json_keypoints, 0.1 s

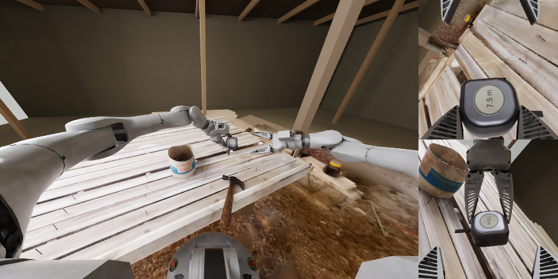R 495 -236 302, 48 81 -32, 75 -20 63, 118. L 551 -110 277, 40 -63 -66, -75 19 -63, 75. Base. Camera -116 24 663, 88 0 -48, -1 -100 0
{"right": {"points": [437.2, -333.6, 340.6, 443.6, -222.4, 258.4, 547.1, -249.6, 345.7]}, "left": {"points": [503.5, -33.7, 356.3, 515.9, -100.6, 246.7, 586.7, -118.8, 306.6]}, "base": [0.0, 0.0, 0.000]}

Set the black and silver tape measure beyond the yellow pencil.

{"right": {"points": [439.3, -330.8, 339.7, 444.9, -219.4, 256.9, 549.9, -246.8, 345.3]}, "left": {"points": [503.5, -33.8, 356.3, 530.8, -104.5, 259.5, 571.6, -115.0, 293.8]}, "base": [-0.1, -0.1, 0.000]}
